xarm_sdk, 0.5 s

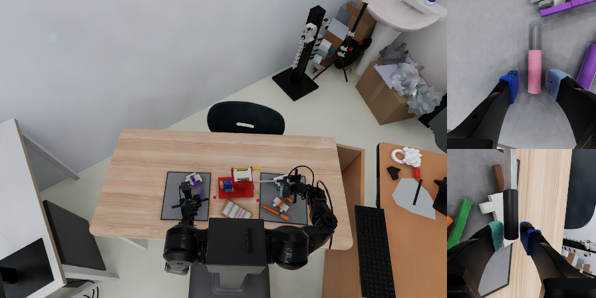R 352 -244 68, 61 48 -63, 70 4 71, 15. L 269 204 21, 48 13 -87, 25 -97 -1, 28. Camera -111 17 1246, 47 2 -88, 2 -100 -2
right.set_servo_cartesian([351.8, -244.5, 68.0, 131.6, -18.1, 112.4])
right.set_gripper_position(131)
left.set_servo_cartesian([268.7, 203.6, 21.3, -179.6, -29.7, 14.3])
left.set_gripper_position(255)

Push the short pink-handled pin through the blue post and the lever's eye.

right.set_servo_cartesian([351.9, -244.4, 68.0, 131.6, -18.1, 112.4])
right.set_gripper_position(0)
left.set_servo_cartesian([274.4, 205.5, 34.1, -179.6, -30.2, 14.3])
left.set_gripper_position(0)
